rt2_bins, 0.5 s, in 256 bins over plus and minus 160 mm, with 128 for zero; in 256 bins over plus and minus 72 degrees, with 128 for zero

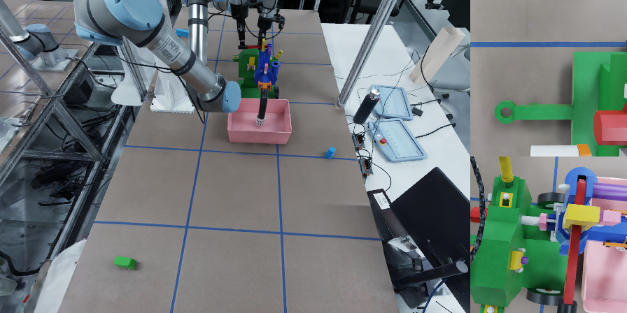R 394 -40 393, 10 2 -99, 8 -100 -1, 34. L 485 160 246, -13 -2 -99, -1 -100 2, 64. Camera 420 -1132 1012, -3 57 -82, 100 5 0

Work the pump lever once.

0 129 128 121 127 128 126 158 128 128 128 128 128 128 68
